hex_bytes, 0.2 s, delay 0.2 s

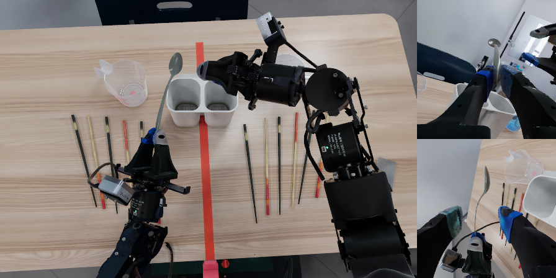R 0 491 258, -87 36 34, 45 86 25, 37. L -86 543 171, 15 -38 91, 83 -46 -33, 7. Camera 754, 1 96 28, 100 -1 0

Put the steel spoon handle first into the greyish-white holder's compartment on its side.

8077F980E80980F8279957F98457DE7E785A7D1FFF
